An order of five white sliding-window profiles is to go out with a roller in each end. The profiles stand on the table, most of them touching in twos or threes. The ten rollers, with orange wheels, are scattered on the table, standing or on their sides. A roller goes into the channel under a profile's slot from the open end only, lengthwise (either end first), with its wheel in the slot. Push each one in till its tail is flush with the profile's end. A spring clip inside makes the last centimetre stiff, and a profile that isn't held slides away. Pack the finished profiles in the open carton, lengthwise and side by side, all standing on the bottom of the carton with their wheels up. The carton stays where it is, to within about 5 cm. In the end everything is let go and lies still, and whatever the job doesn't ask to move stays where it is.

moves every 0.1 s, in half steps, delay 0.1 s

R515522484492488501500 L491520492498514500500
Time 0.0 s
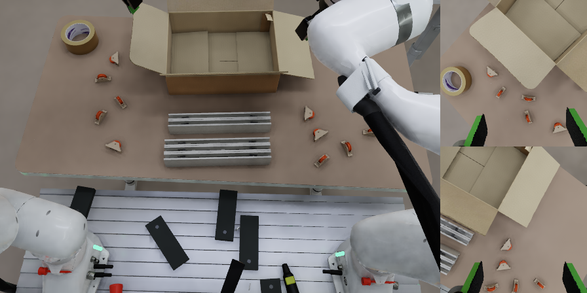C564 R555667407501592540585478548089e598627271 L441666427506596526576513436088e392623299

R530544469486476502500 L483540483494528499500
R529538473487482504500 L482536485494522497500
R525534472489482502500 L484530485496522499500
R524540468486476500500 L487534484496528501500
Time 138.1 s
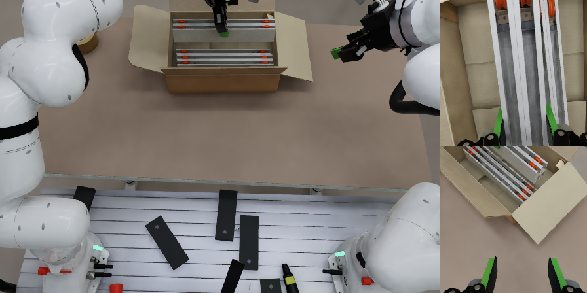C564 R570683406458581542571500571061e647645271 L501721456515599500499500400043e411651367

L500494502
L500494502
L500494502
L500494502
L500494502
L500494502
hold
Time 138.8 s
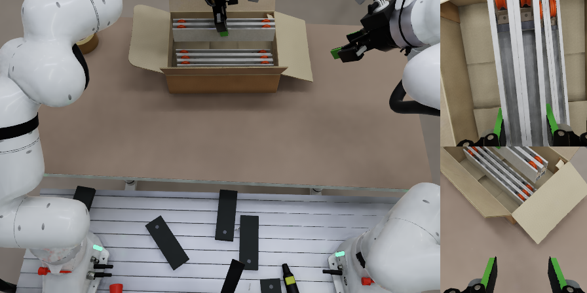C564 R570683406458581542571500571061e647645271 L501721456515599500499500400043e411651367

hold
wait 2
L500514512500496502490
L500528526499496504490
L502540535499496504490
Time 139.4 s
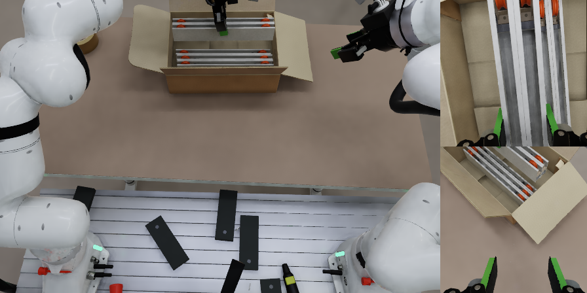C564 R570683406458581542571500571061e647645271 L501722457514599500501500400043e412652367

L502540533499496504490
L501538520
L500542510
L501548504
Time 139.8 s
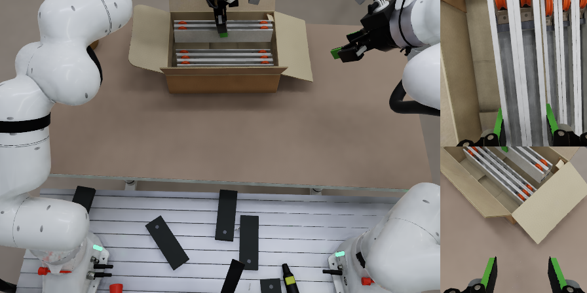C564 R570683406458581542571500571061e647645271 L501731463512599500502499400043e415658371

L500550502
L500548500
L500546500
L500538502
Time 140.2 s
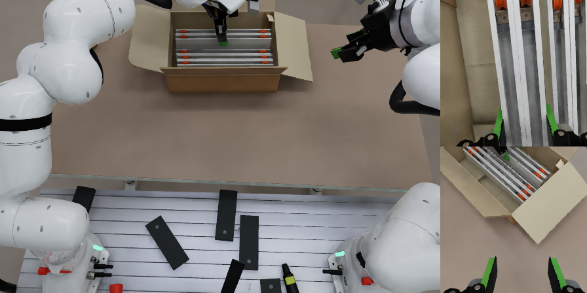C564 R570683406458581542571500571061e647645271 L501741463512599500502499400043e415660373

L502530502
L500516500
L500508500
L500506500
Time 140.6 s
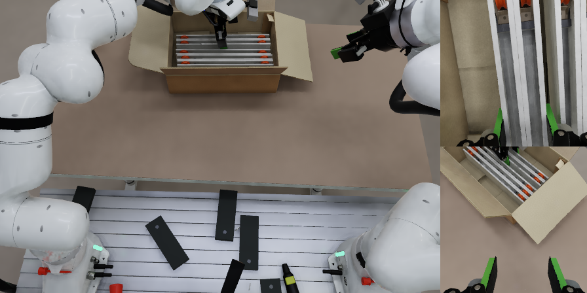C564 R570683406458581542571500571061e647645271 L501746463512599500503499400043e415662374

L500504500
L500504500500500500514
L502500500500500500509
L502500500500500500509
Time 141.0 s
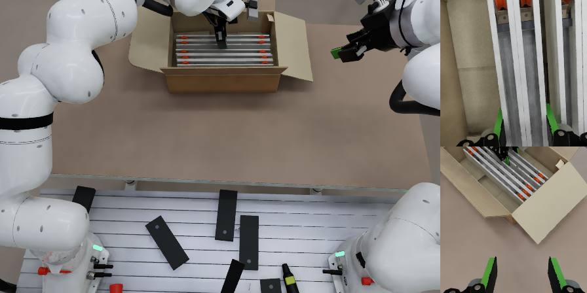C564 R570683406458581542571500571061e647645271 L501746463512599500503500400046e415662374

hold
L499486494
L499464496
L497438495498500498500
